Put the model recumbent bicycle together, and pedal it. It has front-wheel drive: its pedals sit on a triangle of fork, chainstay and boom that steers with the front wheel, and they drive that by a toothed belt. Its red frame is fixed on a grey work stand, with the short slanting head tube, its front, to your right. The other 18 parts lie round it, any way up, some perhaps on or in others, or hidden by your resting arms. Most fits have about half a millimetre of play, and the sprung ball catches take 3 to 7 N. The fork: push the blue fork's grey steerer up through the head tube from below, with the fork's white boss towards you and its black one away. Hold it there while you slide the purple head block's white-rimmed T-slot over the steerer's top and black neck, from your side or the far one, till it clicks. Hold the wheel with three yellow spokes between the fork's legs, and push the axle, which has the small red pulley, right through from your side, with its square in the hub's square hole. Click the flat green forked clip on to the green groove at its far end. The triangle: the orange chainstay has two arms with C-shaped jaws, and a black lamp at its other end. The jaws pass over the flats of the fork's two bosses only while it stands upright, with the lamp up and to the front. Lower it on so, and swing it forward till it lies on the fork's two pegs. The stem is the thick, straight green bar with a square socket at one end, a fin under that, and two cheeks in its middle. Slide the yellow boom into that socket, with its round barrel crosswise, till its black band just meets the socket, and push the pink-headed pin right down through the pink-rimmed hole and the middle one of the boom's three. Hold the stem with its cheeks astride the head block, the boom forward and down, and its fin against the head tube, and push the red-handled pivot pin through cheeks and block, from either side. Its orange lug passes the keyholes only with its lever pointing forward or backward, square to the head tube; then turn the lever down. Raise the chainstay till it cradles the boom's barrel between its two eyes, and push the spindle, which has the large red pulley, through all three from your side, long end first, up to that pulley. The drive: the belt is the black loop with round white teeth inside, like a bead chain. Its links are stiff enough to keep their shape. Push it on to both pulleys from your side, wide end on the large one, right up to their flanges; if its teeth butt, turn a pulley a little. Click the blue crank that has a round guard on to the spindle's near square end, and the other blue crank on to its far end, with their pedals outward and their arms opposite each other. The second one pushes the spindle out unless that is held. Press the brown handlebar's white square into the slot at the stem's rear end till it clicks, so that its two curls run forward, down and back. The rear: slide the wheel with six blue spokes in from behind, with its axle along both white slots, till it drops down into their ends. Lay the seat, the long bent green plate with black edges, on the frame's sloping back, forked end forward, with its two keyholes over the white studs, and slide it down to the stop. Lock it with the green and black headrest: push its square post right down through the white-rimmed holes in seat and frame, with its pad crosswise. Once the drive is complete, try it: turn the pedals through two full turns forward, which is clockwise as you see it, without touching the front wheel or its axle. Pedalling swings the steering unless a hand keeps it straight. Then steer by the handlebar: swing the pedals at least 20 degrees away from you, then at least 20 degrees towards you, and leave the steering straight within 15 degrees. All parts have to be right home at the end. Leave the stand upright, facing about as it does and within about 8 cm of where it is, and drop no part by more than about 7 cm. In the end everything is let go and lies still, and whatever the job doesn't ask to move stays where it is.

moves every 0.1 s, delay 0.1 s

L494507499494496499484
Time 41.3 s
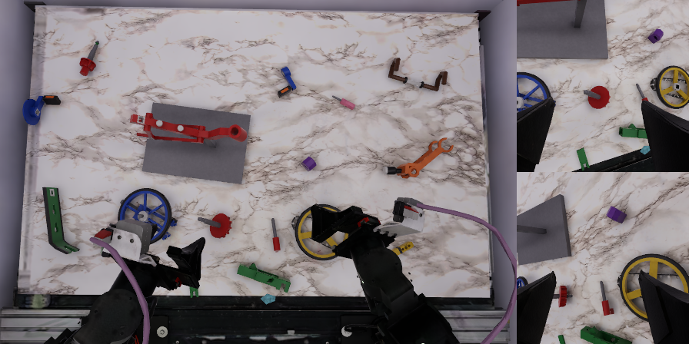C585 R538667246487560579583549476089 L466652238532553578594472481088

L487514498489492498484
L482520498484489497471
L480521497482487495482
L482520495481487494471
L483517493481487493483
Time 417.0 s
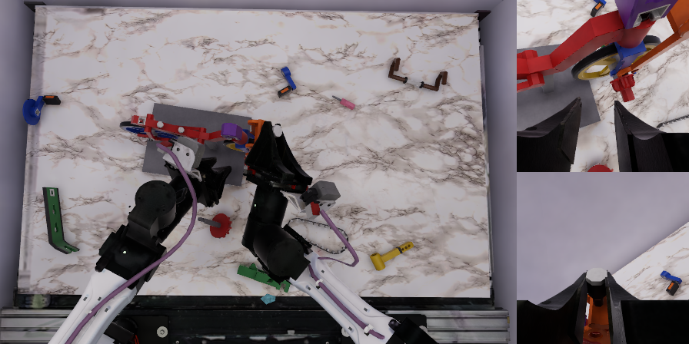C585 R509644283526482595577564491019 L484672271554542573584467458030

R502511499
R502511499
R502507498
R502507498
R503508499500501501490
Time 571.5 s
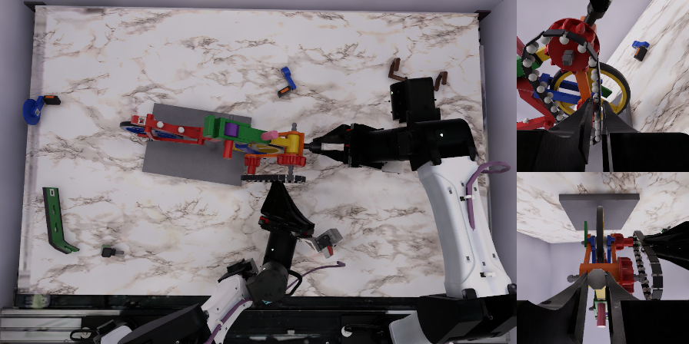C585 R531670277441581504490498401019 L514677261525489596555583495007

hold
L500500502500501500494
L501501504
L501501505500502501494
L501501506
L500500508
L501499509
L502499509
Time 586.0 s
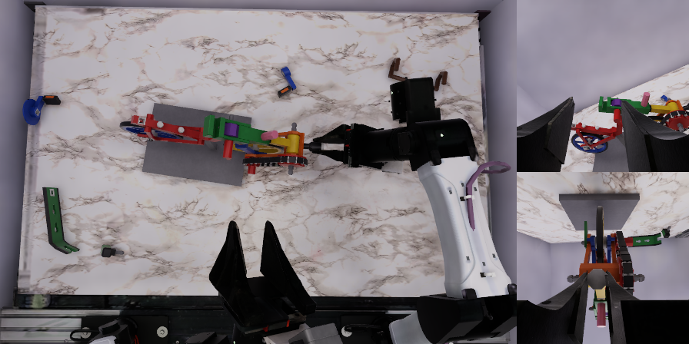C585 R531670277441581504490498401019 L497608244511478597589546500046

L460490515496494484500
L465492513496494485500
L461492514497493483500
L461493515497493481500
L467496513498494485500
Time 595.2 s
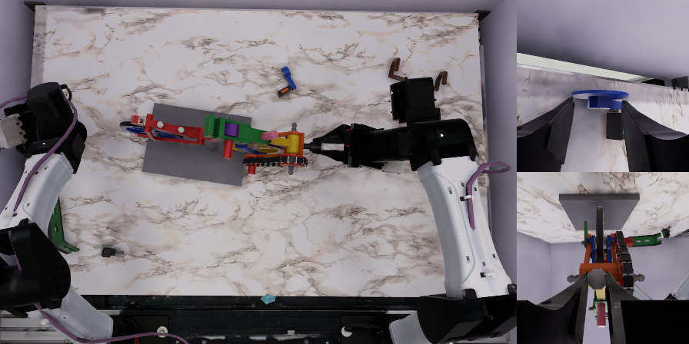C585 R531670277441581504490498401019 L369701303413541528502446584046

L501503502
L501503500
L500503498
L500503498
L500503498
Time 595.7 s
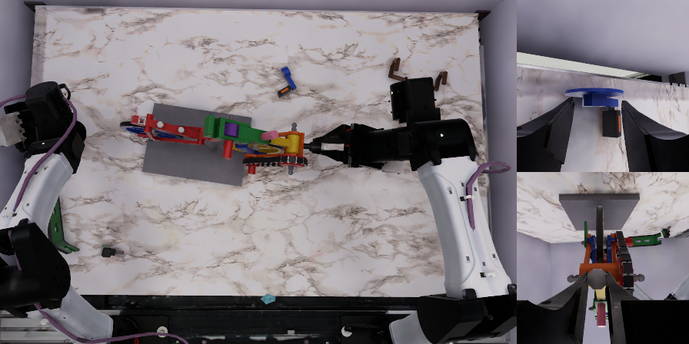C585 R531670277441581504490498401019 L369700304414541530503446584046

L500503497
L500503497
L500502498
L500502498
hold
L500501499500500500460
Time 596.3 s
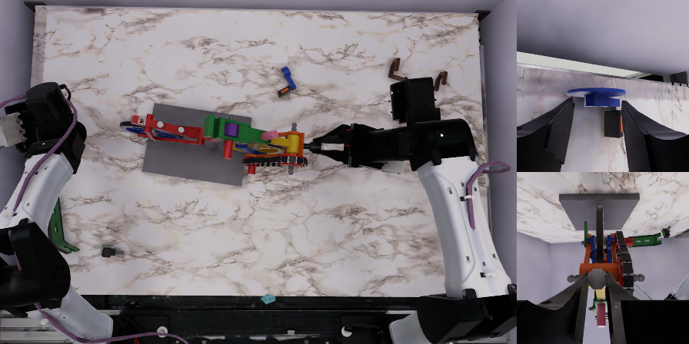C585 R531670277441581504490498401019 L369701303414541530503446584046

L500500499500500500460
L500500499500500500466
L500500500500500500476
L500500500500500500476
L500500500500500500476
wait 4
L501484500
L502468500
L517454507502503500490
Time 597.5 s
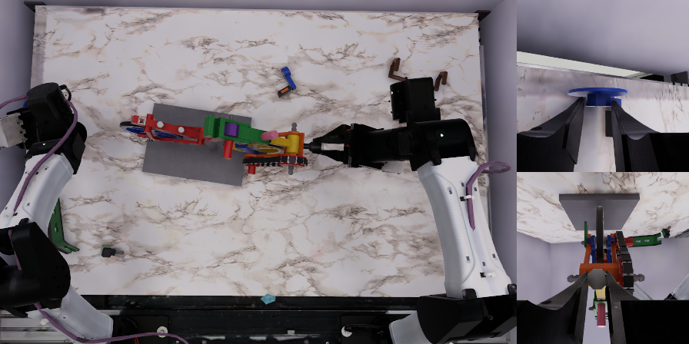C585 R531670277441581504490498401019 L369701303414541529503447584025

L532441513503506500490
L545428520508509500490
L539433520510508500490
L541431519511508500490
L540433515511508500490
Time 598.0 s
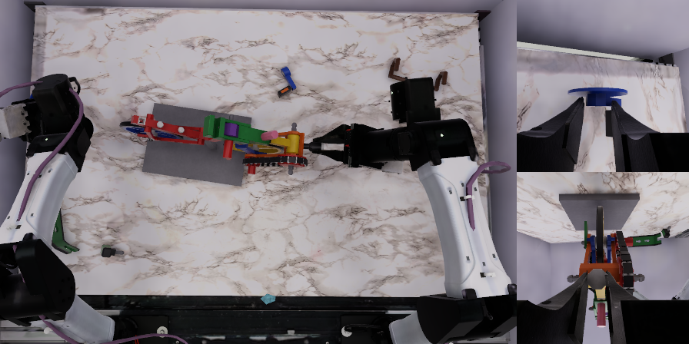C585 R531670277441581504490498401019 L381690306417542537511448585025

L546431514511509499490
L538438512511507499490
L543433511512508499490
L544431508511508499490
L551429504511510499490
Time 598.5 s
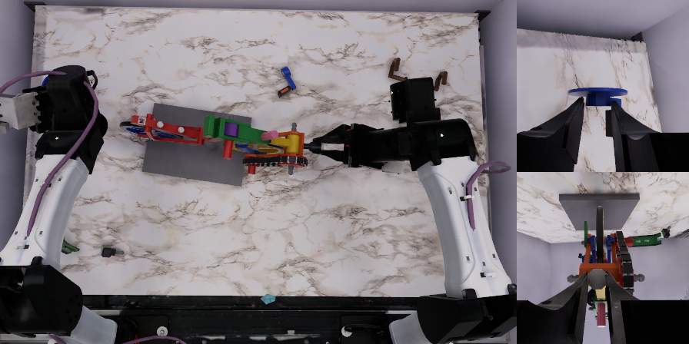C585 R531670277441581504490498401019 L393679309421541545518445582025

L539436503510508499490
L543434500511508498490
L543434497510508498490
L550431494510510498490
L540439494510508498490
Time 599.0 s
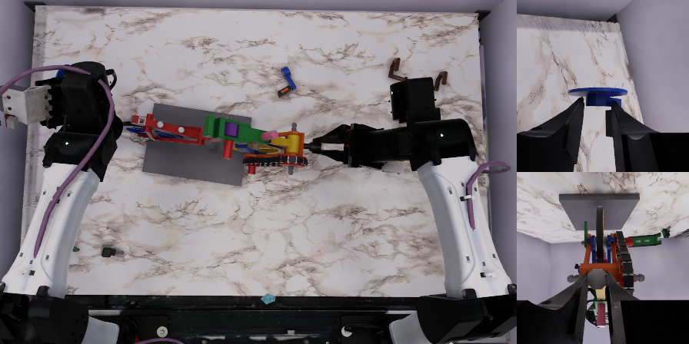C585 R531670277441581504490498401019 L410665310427540556527442577025

L543436490510509498490
L542436487510509498490
L548434483509511498490
L539441485509508498490
L541438482509509498490
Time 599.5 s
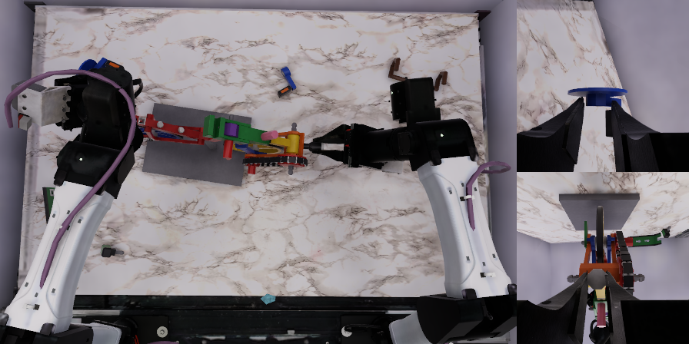C585 R531670277441581504490498401019 L427652307436538567537438570025

L539439478508509499490
L545438473507511499490
L546437470507512499490
L543438468507512500490
L532444470506510500490
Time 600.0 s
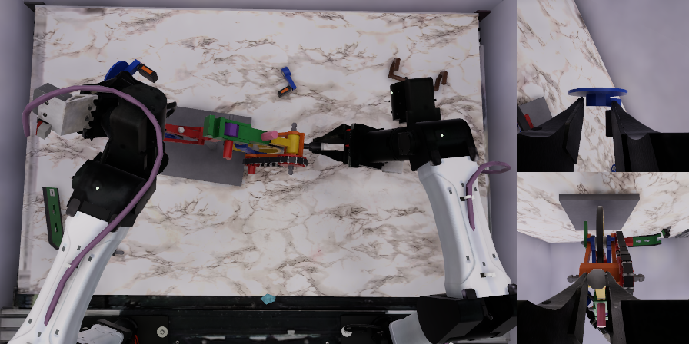C585 R531670277441581504490498401019 L445640301447536577546436562025

L528450469505510501490
L529452468505510501490
L529454468505510501490
L531453466505511501490
L529452465505511502490
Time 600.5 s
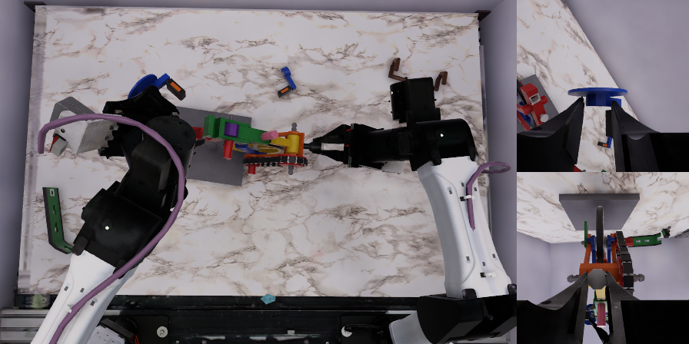C585 R531670277441581504490498401019 L458632292458535584556437554025

L526454464504511502490
L526457462504511503490
L526459461503512504490
L525462462503512504490
L525465462502513505490
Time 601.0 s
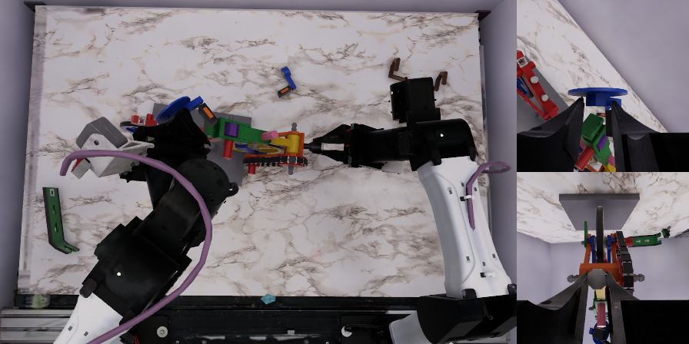C585 R531670277441581504490498401019 L472626281471535589567441545025

L525468462502513506490
L520471465502512505490
L523475466502513506490
L523478466502514507490
L518478472502511506490
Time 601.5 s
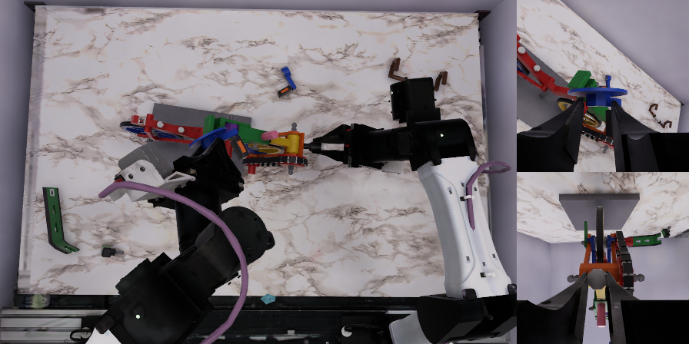C585 R531670277441581504490498401019 L484625271484536592580450533025

L520484473502512507490
L521489475501513508490
L517489479501510507490
L523498480500512508490
L525507483499512510490
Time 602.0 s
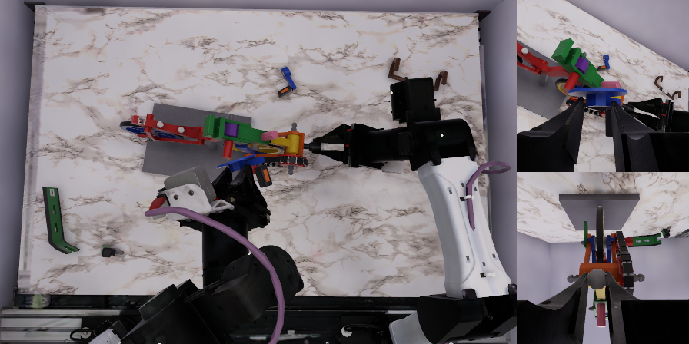C585 R531670277441581504490498401019 L494625262495537593589459521025

L524510486499511509490
L528520488498512510490
L531528490497512511490
L531527492497512510490
L532530493497512509490
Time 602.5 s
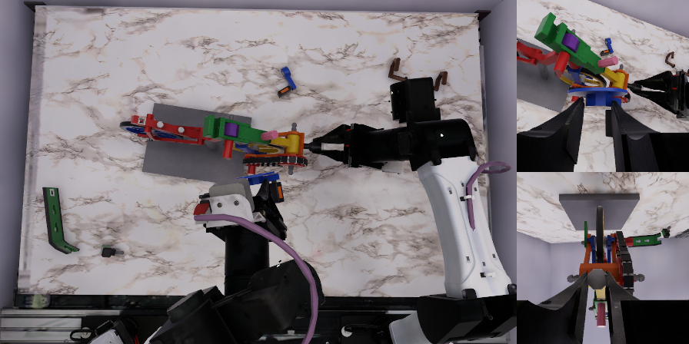C585 R531670277441581504490498401019 L502634258500540592596474511025

L531531493497512508490
L529531494498511507490
L529533495498511507490
L528535496497511506490
L525532497497510505490
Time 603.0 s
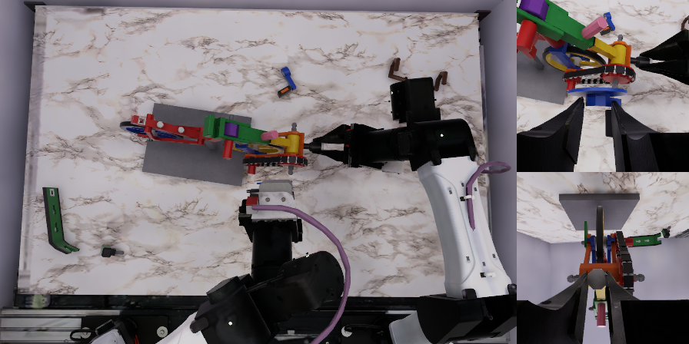C585 R531670277441581504490498401019 L509650257505546589599488501025

L522529498498509504490
L519524498498508502490
L517519498499507501490
L516515498499506500490
L515511498500506500490
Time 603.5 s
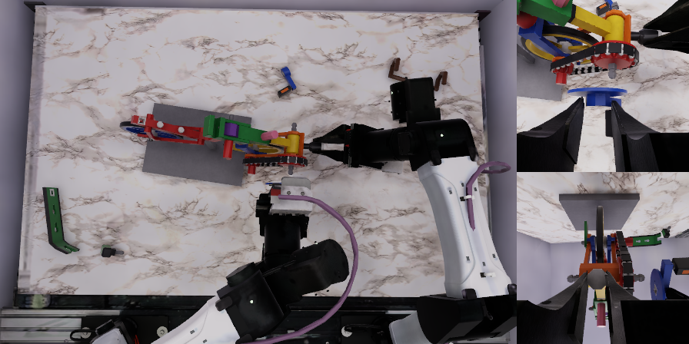C585 R531670277441581504490498401019 L512661257507550586600495495025

L513508500500505499490
L512506501500504499490
L511504502500504499490
L510502503500503498490
L509500504500503498490
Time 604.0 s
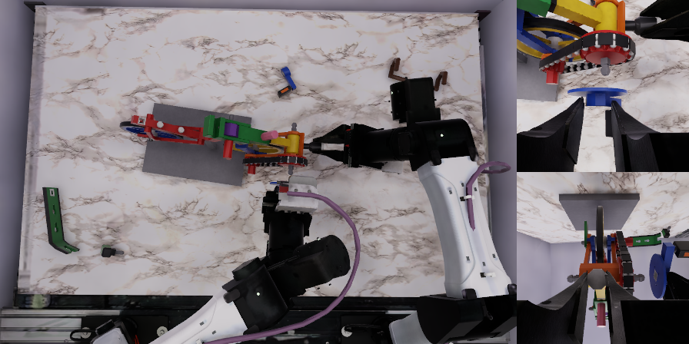C585 R531670277441581504490498401019 L515666257509552585600497491025

L508497506501502498490
L506496507
L506495506
L506493504501501497490
L507491502501501496490
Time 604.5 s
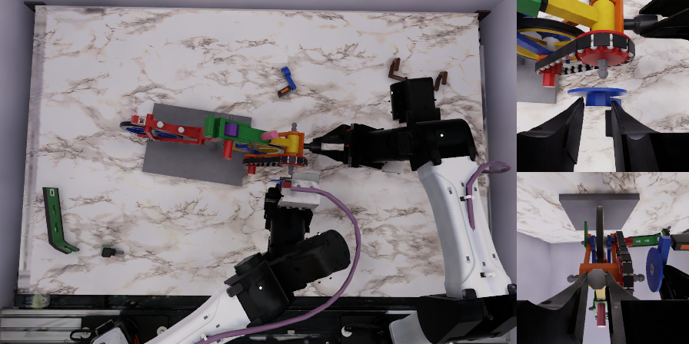C585 R531670277441581504490498401019 L515668259509552585600499490025

L507491502501501496490
L507491502502501496490
L506491502502501496490
L505491502502501497490
L504492501
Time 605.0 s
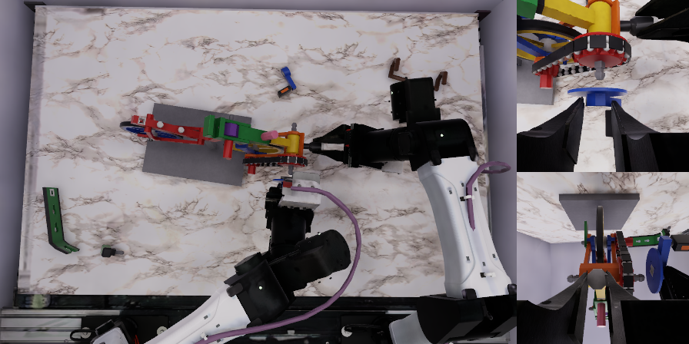C585 R531670277441581504490498401019 L516667259511552585599497490025

L502494501
L501494500
L501496500
L500497500
L500497500
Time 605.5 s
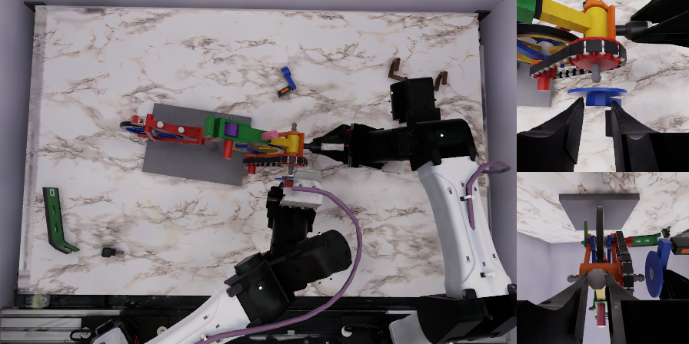C585 R531670277441581504490498401019 L517666259511551585599496489025

L500498499
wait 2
L498497500499499499490
L497495501499499498490
L497495502499499497490
L496498502499499497490
L496499503
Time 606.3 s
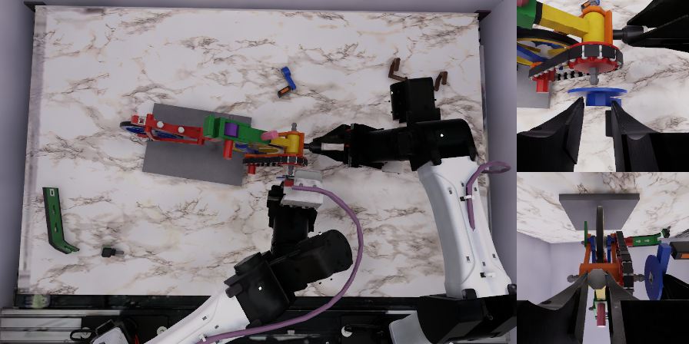C585 R531670277441581504490498401019 L517665260512551585599494489025

L497498503
L497498502
L498498501
L498498501
L498498501
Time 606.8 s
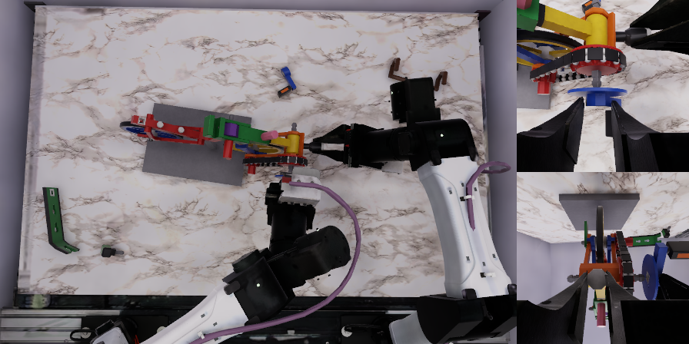C585 R531670277441581504490498401019 L517665261512551585599494489025

L498498501
L498498501
L499498500
L499498499
L499498499
L499498499
L499499499
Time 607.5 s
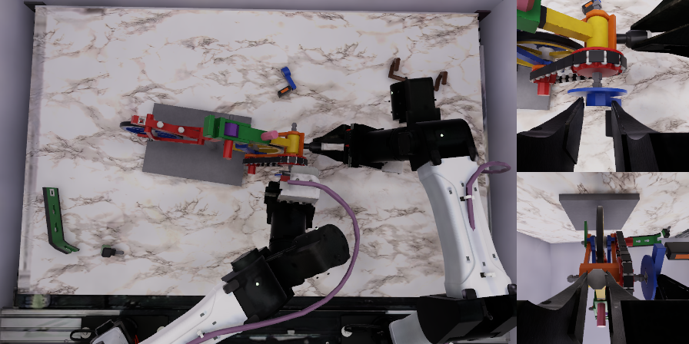C585 R531670277441581504490498401019 L517665261513551585599493490025

hold
L499502499
L499503499
L499503499
L499503499
L499502499
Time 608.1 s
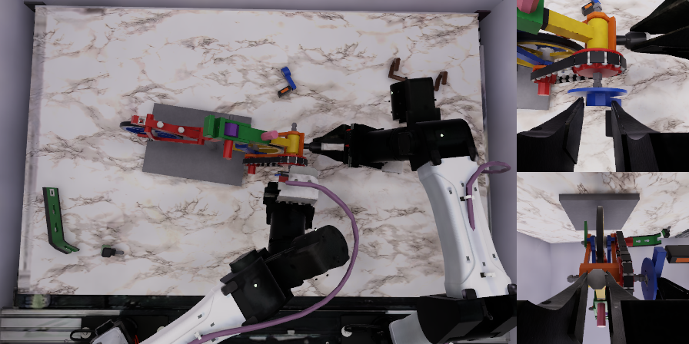C585 R531670277441581504490498401019 L517664261513551585599492490025

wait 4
L500501501
L501501503
L501501505
L501501507
L501501509
L502501510
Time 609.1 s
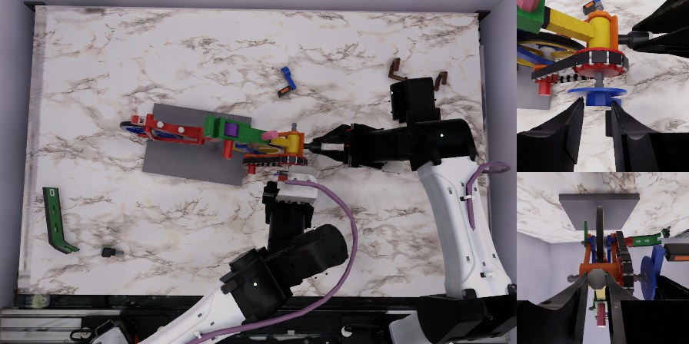C585 R531670277441581504490498401019 L516665262512551585599492490025

L504501511
L504501512
L505500514
L504500516
L504500515
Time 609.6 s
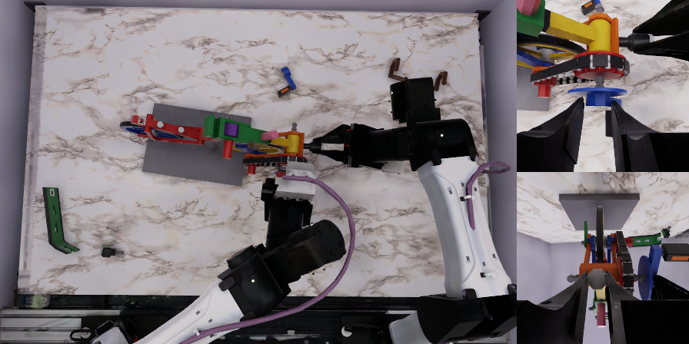C585 R531670277441581504490498401019 L516665262514552584599490489025

L504501514502499502490
L503501513502499502490
L503501513502499502490
L503501513502498502490
L503501513502498502490
L502501511502498502490
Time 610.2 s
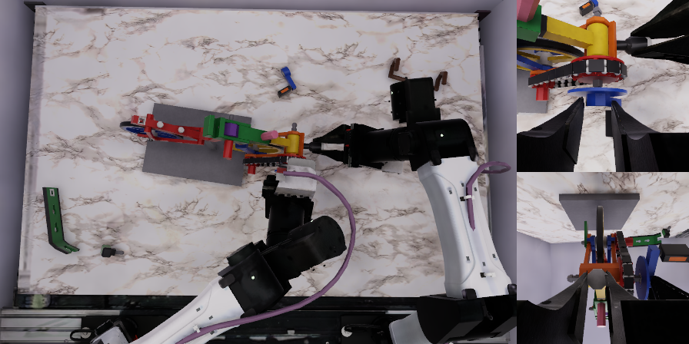C585 R531670277441581504490498401019 L517665265514552584599491489025

L501500505
L500500500500500500490
L500500500
hold
hold
hold
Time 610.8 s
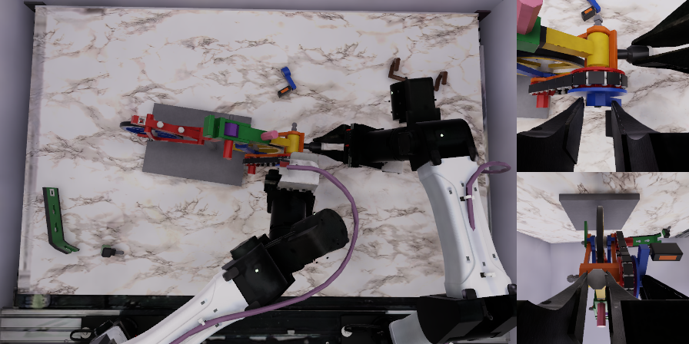C585 R531670277441581504490498401019 L517665266513552585599492490025

hold
L500501498
L500501498
L501501498
L500501498
L500501498
L500501498
L500501498
L500501498
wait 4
R501500500
R501500500
R501501499500500500516
R501500500500500500516
R501500500500500500515
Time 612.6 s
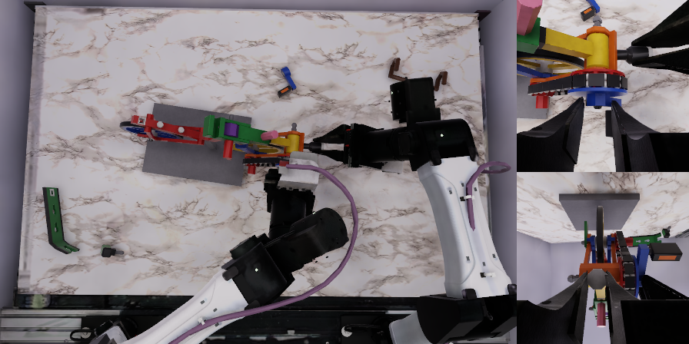C585 R531670277440580504490498401032 L517666266513552584599491489025

R502502500
R504503501
R504503501
R504503501
R510495500
R516486499
R525480502503500497500
R532476504505499495500
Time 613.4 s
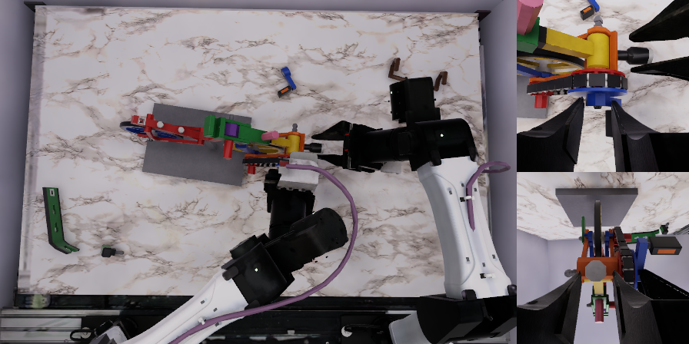C585 R531668277440580504491498400033 L517666266513552584599491490025

R533487507508496492500
R529499508510493490500
R522511510512490488500
R519518513513489488500
R517519517515487488500
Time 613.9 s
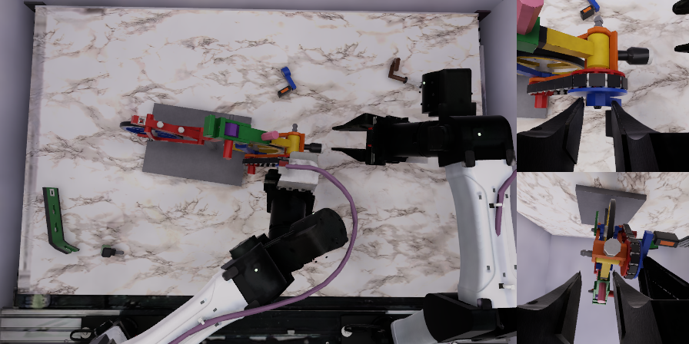C585 R540662279445583512498513401033 L517666266514552584599491490025

R517519522517487488500
R515520525518486488500
R514521527519485488500
R513520528520485488500
R512520529520484488500
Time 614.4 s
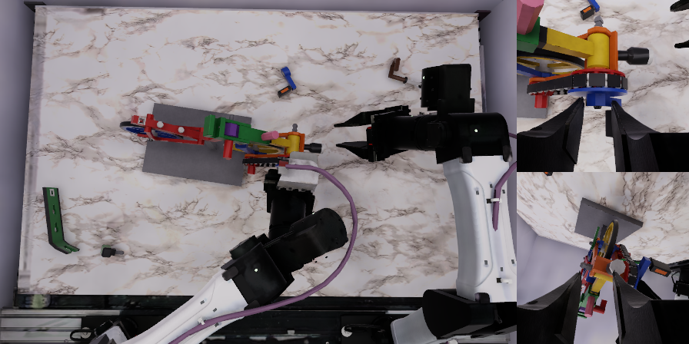C585 R542666284452585519517531406033 L517665266514552584599491490025

R511519529520484488500
R510520529520484487500
R509520530520484487500
R507519530520483487500
R504519530519483487500
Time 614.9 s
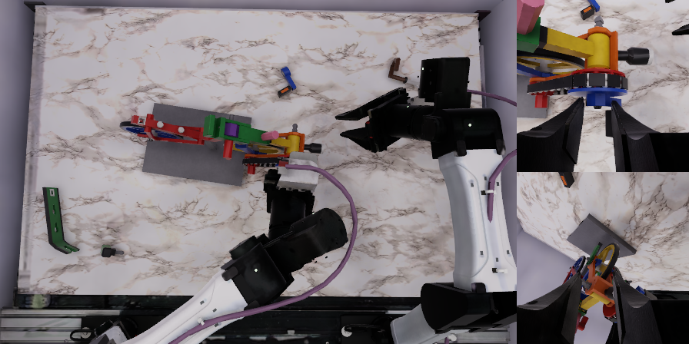C585 R545670290457585529537546419033 L517665266513552584599491490025

R502519530519482487500
R500518530520482487500
R500517529520482487500
R500517530520483487500
R500518531520483487500
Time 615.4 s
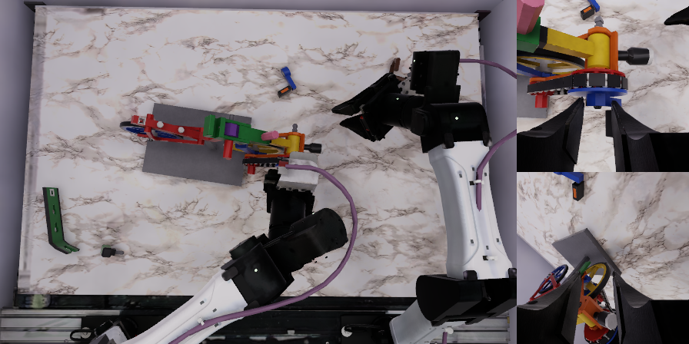C585 R544674296460584537557555439033 L517665266513552584599491490025

R499519531520483486500
R498519531520482486500
R497519531520482486500
R496519531520483486500
R496518532520483486500
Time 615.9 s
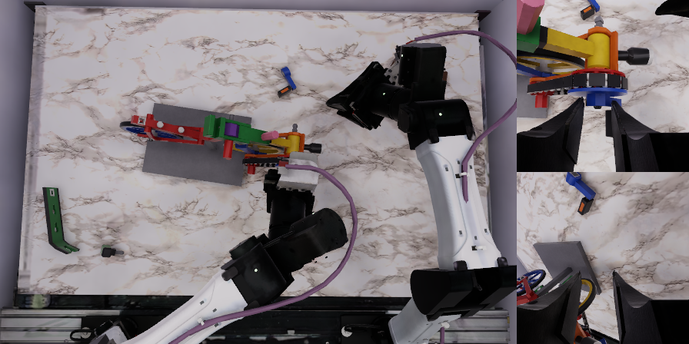C585 R542678303461581544574556463033 L517665266513552584599491490025

R496518532520483485500
R495519531519483485500
R494519531519483485500
R493517532520484485500
R492514533521484485500
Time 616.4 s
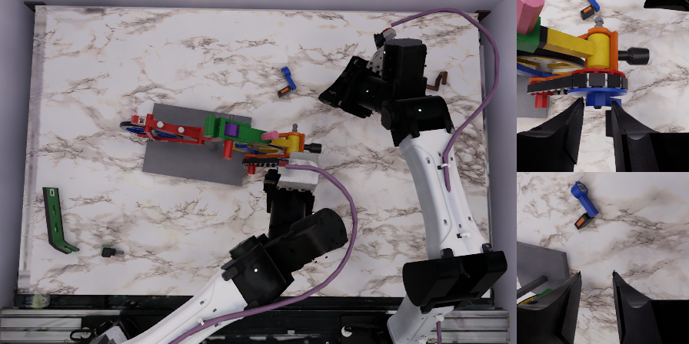C585 R540683308462578550586550487033 L517665266513552584599491490025

R491512533522484485500
R490514533521484485500
R489516532520484485500
R488518531520484484500
R487518530520484484500
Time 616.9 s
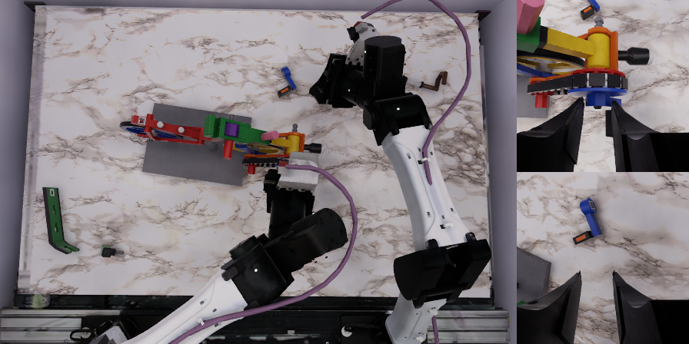C585 R535688315461573556592536516033 L517665266513552584599491490025

R485515531521484484500
R483515529520485485500
R483516527519486485500
R488513524515490488500
R489512521514492490500
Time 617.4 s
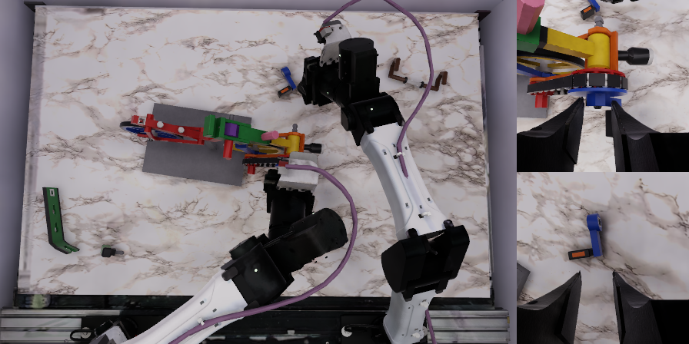C585 R528693319461570560590518539033 L517665266513552584599491490025

R491510520512494491500
R493508519511496493500
R493510516509496494500
R493511514508497495500
R493511514507498495500
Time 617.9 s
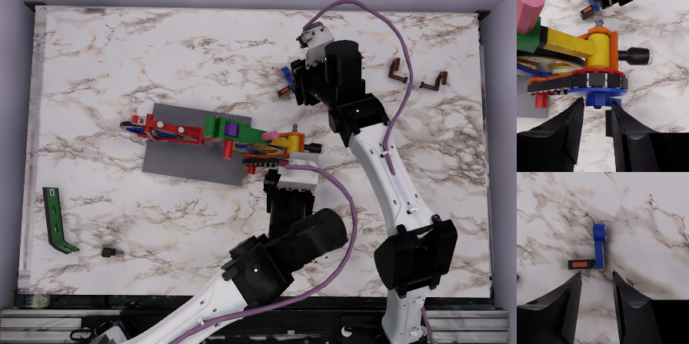C585 R525695321461568561588510546033 L517665266513552584599491490025

R493512513507498495500
R492514512506498495500
R494512512506498495500
R497510512505499496500
R499507512505500497500
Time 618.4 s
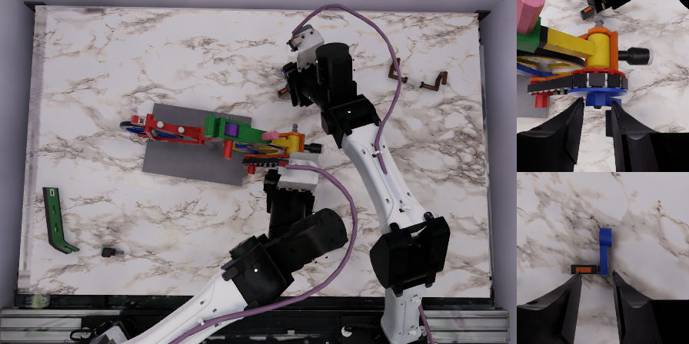C585 R522698321461568561586505550033 L517665266513552584599491490025

R500505513505501498500
R500504513505501499500
R500504513505501499500
R500504511504501499500
R500502508503501499500
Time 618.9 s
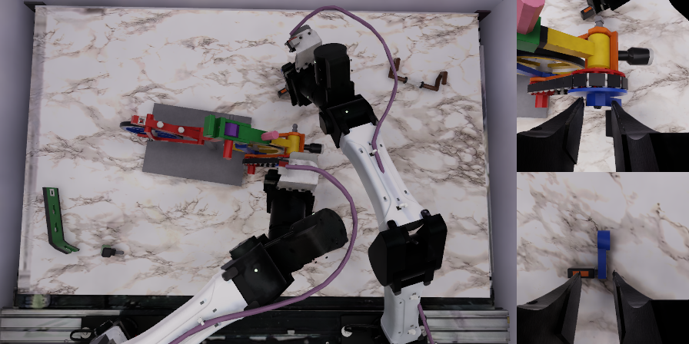C585 R523700323462568563587503550033 L517665266513552584599491490025

R499497505
R499495503
R499495501
R499498499
R499500498
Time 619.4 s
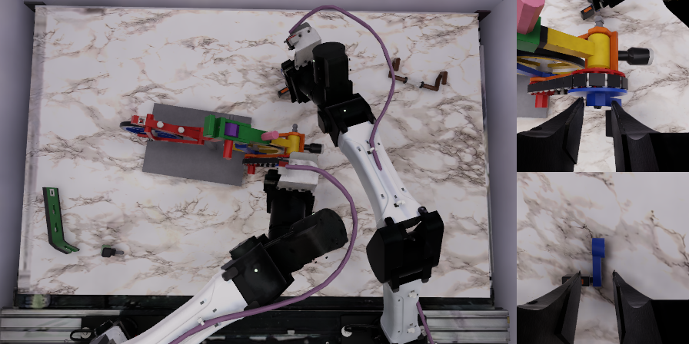C585 R523699325463566565587501549033 L517665266513552584599491490025

R500500498
R500500498
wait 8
R497506504
R495511509498500500500
R493513511
R493519510
R494524504496500500500
R495521503496500500500
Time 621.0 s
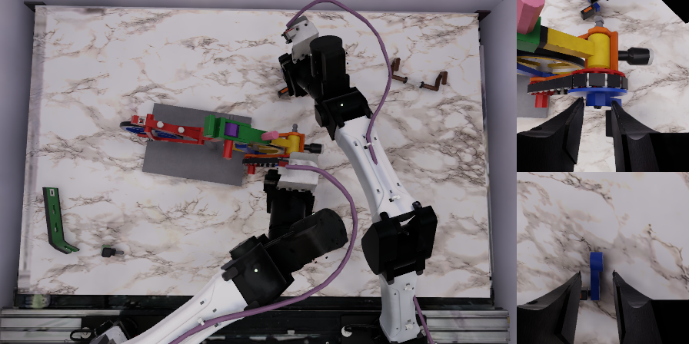C585 R521700329462565565587501550033 L517665266513552584599491490025

R495517505
R495513505
R495512504
R495515503
R495515502
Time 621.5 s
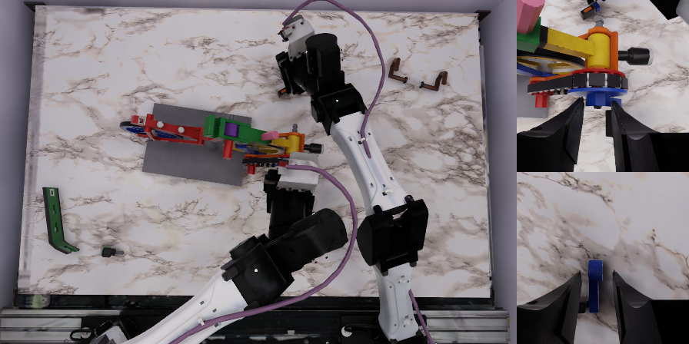C585 R520703331462566565587501550033 L517665266513552584599491490025

R497514501
R498513499
R499510499
R499509499
R499509499
